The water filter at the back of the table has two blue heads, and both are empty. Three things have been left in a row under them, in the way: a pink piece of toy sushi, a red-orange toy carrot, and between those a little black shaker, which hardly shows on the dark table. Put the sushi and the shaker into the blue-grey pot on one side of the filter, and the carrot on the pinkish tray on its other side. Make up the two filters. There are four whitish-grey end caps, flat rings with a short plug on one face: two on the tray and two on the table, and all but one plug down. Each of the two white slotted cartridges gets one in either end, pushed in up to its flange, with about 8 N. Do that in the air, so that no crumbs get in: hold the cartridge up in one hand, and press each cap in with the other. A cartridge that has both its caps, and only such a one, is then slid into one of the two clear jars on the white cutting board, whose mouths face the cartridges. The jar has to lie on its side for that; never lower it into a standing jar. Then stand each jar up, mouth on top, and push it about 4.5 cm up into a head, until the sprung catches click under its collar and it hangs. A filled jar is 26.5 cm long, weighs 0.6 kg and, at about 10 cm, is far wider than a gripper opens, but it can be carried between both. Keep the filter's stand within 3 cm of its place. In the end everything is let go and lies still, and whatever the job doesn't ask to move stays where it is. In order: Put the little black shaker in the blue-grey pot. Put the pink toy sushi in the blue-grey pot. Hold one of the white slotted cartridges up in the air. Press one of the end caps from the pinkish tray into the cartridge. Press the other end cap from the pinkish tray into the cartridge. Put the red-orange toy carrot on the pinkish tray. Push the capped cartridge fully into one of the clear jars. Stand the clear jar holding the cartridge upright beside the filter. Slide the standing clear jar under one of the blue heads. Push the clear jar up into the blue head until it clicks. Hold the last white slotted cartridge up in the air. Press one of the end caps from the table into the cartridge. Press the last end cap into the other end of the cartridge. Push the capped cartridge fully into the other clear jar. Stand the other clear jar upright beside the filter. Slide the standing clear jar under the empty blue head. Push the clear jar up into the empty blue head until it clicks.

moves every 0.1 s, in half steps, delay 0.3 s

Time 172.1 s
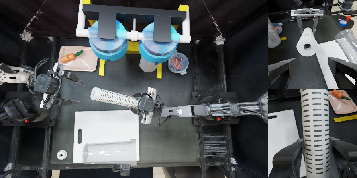C581 R499664259416551519521498598048 L455634263577559477529499596060

R521496502502500506490 L501536448498528504500
R518494505504500509490 L500542444499532503500
R513494505507500507490 L500536451499528503500
R509490506510500510490 L495536447498530504500
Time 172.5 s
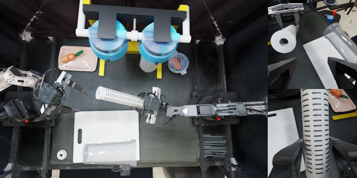C581 R504663259416550519521499598048 L456640254570561463547499588060

R506486505510500515490 L492540442498532504500
R504486502509498513490 L492534450498526501500
R503484501512498514490 L487534446498528501500
R503482501511498516490 L485538443498532501500
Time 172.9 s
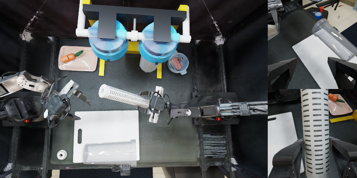C581 R505661261412543522523498597048 L455647244561562451563500577060

R502486499510498515490 L486532451497528502500
R502484499510498515490 L481532448496528501500
R503482498511498516490 L475536442496532501500
R502484496510498515490 L477528448496528501500
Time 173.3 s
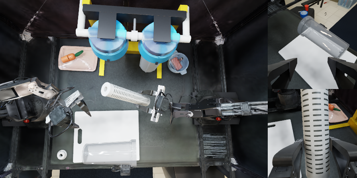C581 R506658262409533524524495597048 L453654235550563440576500564060

R502484496510498515490 L473528446496528501500
R502484496510500518490 L469532444494532499500
R502486496507500514490 L470528450496528501500
R501488494507498514490 L466530451496528501500
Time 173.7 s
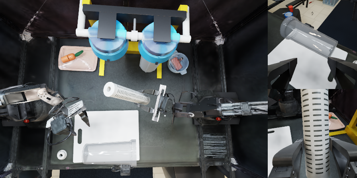C581 R506654263406523526524492597048 L449659226539562432586501550060

R502490496507498514490 L458530446494532499500
R502494496508500512490 L463526453493528500500
R501500497506500508490 L458526453493528500500
R499502496505498507490 L452528451493530500500
